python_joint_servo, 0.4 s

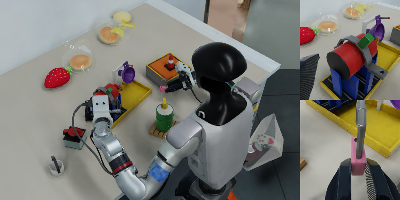R joints -18 -29 -7 -14 8 38 63, 316 -105 70, 50 77 -38, 83 -56 -3, 13. L joints -8 51 21 -22 -53 34 -30, 330 184 186, 77 -62 -12, -62 -78 2, 81. Camera -424 649 1089, 52 -47 -72, -67 -74 0
right.servo_j([-0.321, -0.503, -0.121, -0.252, 0.146, 0.656, 1.099])
right.gripper.move(0.013)
left.servo_j([-0.132, 0.886, 0.366, -0.376, -0.932, 0.588, -0.523])
left.gripper.move(0.081)

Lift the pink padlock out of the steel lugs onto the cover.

right.servo_j([-0.144, -0.528, -0.297, -0.257, 0.171, 0.557, 1.109])
right.gripper.move(0.000)
left.gripper.move(0.082)
